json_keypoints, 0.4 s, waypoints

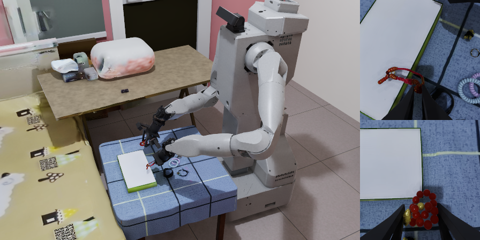R 581 -61 82, 56 -1 -83, -3 -100 -1, 44. L 569 129 90, 25 -51 -82, -91 -41 -2, 11. Camera 948 1490 1322, -29 -77 -56, -94 35 0
{"right": {"points": [513.5, -59.4, 181.4, 581.6, -28.5, 82.1, 579.5, -92.9, 81.6]}, "left": {"points": [538.6, 190.2, 188.3, 554.4, 122.4, 89.4, 582.6, 135.2, 89.9]}}

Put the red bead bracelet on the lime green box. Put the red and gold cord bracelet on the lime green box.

{"right": {"points": [567.0, -42.5, 166.6, 634.1, -18.2, 67.2, 634.2, -66.0, 67.1]}, "left": {"points": [590.5, 200.8, 183.3, 598.6, 135.2, 82.4, 622.7, 138.3, 85.3]}}
